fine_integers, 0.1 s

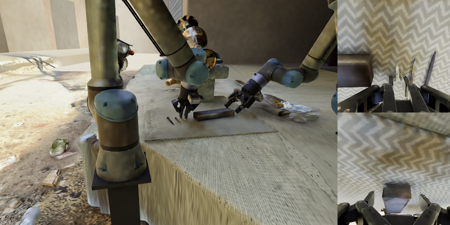R 322 -54 53, -8 74 -67, -100 -9 1, 87. L 328 185 41, 40 4 -92, -8 100 0, 21. Camera -588 450 369, 93 -20 -31, -21 -98 0
32188,-5400,5292,-18166,16577,8179,8723,32818,18462,4115,-1149,27262,298,2142

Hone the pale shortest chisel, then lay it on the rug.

32514,-8961,10017,-18157,16551,8141,8750,32903,18348,10496,-1168,27245,222,2103
